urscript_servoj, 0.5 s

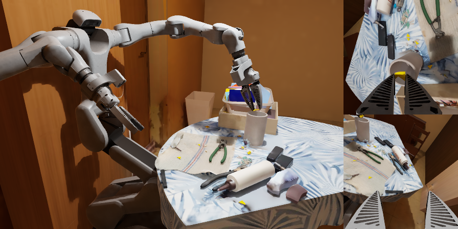R joints -139 -61 64 -166 113 -62 -56, 369 -271 191, 76 0 -65, 30 -89 34, 119. L joints -20 29 113 -66 -14 16 -59, 747 168 178, 41 -3 -91, -86 32 -39, 26. Camera 729 -915 510, -32 88 -34, 94 34 0
servoj([-2.4342, -1.0653, 1.1256, -2.9054, 1.9790, -1.0868, -0.9806]) # right
rq_move(3) # right
servoj([-0.3440, 0.5051, 1.9649, -1.1568, -0.2500, 0.2788, -1.0263]) # left
rq_move(199) # left

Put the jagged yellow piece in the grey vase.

servoj([-0.3096, 0.4643, 1.9610, -1.0833, -0.2455, 0.2446, -1.0212]) # left
rq_move(209) # left
